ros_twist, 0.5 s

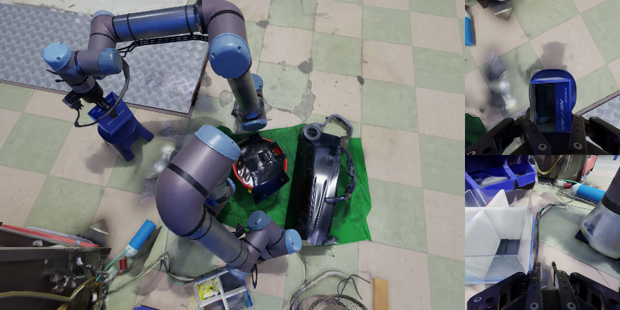R 195 -396 27, -53 -43 -73, -63 77 0, 21. L -479 -53 276, 1 0 -100, -95 31 -1, 59. Camera 171 -354 1132, -13 33 -94, 93 35 0

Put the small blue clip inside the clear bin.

right_twist: {linear: {x: 0.000, y: 0.000, z: 0.000}, angular: {x: 0.00, y: 0.00, z: 0.00}}
right_gripper: {position: 0.021}
left_twist: {linear: {x: 0.002, y: 0.000, z: -0.041}, angular: {x: -0.01, y: 0.01, z: 0.00}}
left_gripper: {position: 0.059}
